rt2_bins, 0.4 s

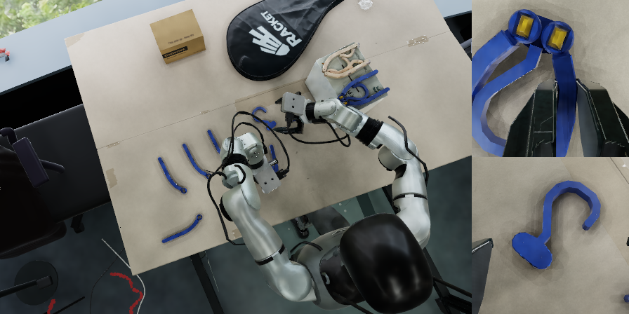R 392 -23 56, 36 66 -66, 88 -47 1, 76. L 240 88 31, -42 -7 -90, -17 99 1, 10. Camera 172 190 942, 17 -7 -98, -36 -93 0

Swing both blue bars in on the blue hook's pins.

0 128 129 128 128 128 128 18 129 128 120 128 128 128 255
